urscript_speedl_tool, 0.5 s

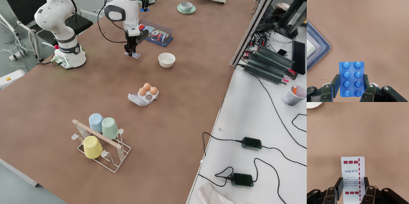R -110 765 959, -1 100 -1, -45 -1 -89, 43. L -44 732 1496, -3 100 1, -34 -2 94, 46. Camera 848, 3 81 59, 100 -4 0

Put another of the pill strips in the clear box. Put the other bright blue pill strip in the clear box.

speedl(in_tool([0.008, -0.056, -0.045, -0.01, 0.00, 0.02]), a=5) # right
rq_move(246) # right
speedl(in_tool([0.065, -0.098, -0.001, 0.00, -0.01, -0.69]), a=5) # left
rq_move(237) # left
